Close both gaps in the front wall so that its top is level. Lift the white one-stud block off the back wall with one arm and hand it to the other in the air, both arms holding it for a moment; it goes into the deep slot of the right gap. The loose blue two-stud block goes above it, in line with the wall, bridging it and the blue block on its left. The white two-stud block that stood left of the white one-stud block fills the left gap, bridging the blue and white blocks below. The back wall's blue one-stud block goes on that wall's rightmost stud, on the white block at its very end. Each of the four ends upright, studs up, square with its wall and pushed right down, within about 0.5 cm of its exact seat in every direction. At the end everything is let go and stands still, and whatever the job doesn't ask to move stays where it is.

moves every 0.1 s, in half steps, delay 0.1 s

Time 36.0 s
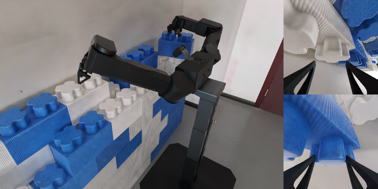C534 R568624673480584550407499464072e635587597 L416624474447584492516500401072e466561417

R499516498
R499508498
R500510497
R499508498
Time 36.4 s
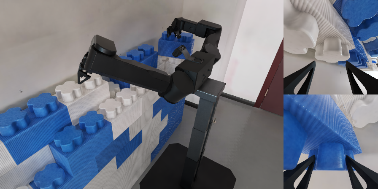C534 R568627673480584550407499464072e634589598 L416624474447584492516500401072e466561417

R499508498500498497468
R500508497500498497468
R500506497499500498480
R502504499499500498485
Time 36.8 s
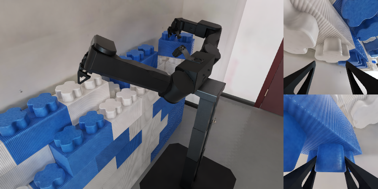C534 R568627673480584550407500463055e634589598 L416624474447584492516500401072e466561417

R499502498500500500485
R500502500500500500485
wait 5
R500484500
R500468500
R500452503
R495442504
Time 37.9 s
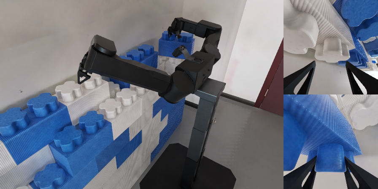C534 R568627672482586548407501463055e634589598 L416624474447584492516500401072e466561417

R493448507505500504490
R493462507505500504490
R490472507505500504490
R490472507507500503490
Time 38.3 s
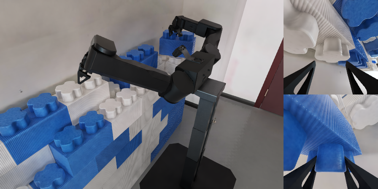C534 R570624672482586547407501463055e635588597 L416624474447584492516500401072e466561417

R490472507505500504490
R489472505505500504490
R488476504
R488484501
R493490500
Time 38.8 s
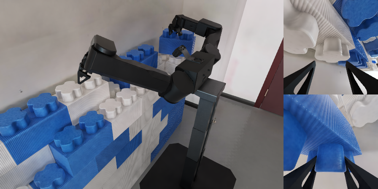C534 R569621673481585548407500463055e635588597 L416624474447584492516500401072e466561417

R498496501
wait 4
R505498486500494500490
R511498475500486500490
R528502450500474500490
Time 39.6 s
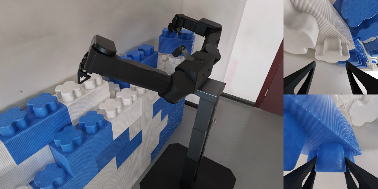C534 R568619672479585549408501460055e636588597 L416624474447584492516500401072e466561417

R545510433497466500490
R556512417497460502490
R549508408498454501490
R547504402498452501490
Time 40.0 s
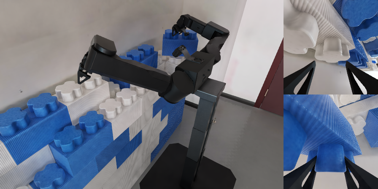C534 R574620658469586540423502436055e649596591 L416624474447584492516500401072e466561417

R547504404500454503490
R535504405498454504490
R527504404498454501490
R501502403500452500490
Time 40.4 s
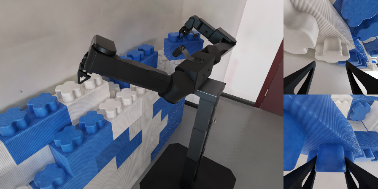C534 R582620639457587526450501413055e661607583 L416624474447584492516500401072e466561417

R485510400500452497490
R461514402501456492490
R445510407503458493490
R429508408504456495490
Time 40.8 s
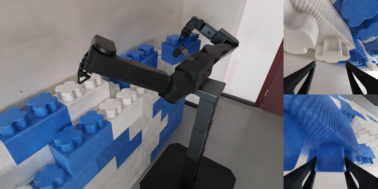C534 R577619621452587512480502402055e663607581 L416624474447584492516500401072e466561417

R416506411504456492490
R425512416501460492490
R436516425501466492490
R460518448500476493490
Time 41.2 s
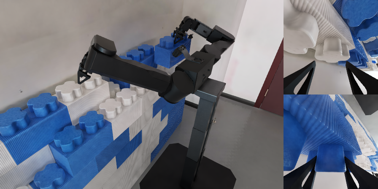C534 R561618606451587502506506400055e657602586 L416624474447584492516500401072e466561417

R471516459498482494490
R489518478498492494490
R499518486496496495490
R503516490496498495490
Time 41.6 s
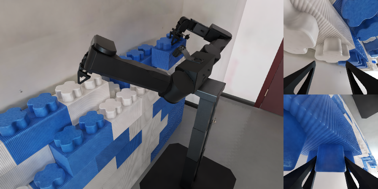C534 R556618601452588499516507402055e653599589 L416624474447584492516500401072e466561417

R503516490496498495490
R503516490496498495490
R503516490496498495490
R503510493
R500506497
